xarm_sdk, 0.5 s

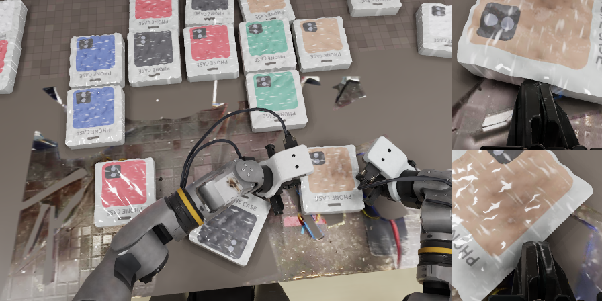R 319 -259 22, 36 45 -82, 79 -62 0, 0. L 311 -144 13, 21 -72 -66, -95 -30 2, 0. Camera 101 -14 680, 37 2 -93, 4 -100 0
right.set_servo_cartesian([319.3, -258.8, 22.0, 179.9, -35.3, 51.9])
right.set_gripper_position(0)
left.set_servo_cartesian([311.3, -144.4, 13.4, 178.6, -48.3, -71.5])
left.set_gripper_position(0)

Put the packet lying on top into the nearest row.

right.set_servo_cartesian([313.7, -271.6, 37.7, 181.0, -36.0, 49.2])
left.set_servo_cartesian([300.3, -133.6, 36.8, 179.4, -48.7, -74.0])
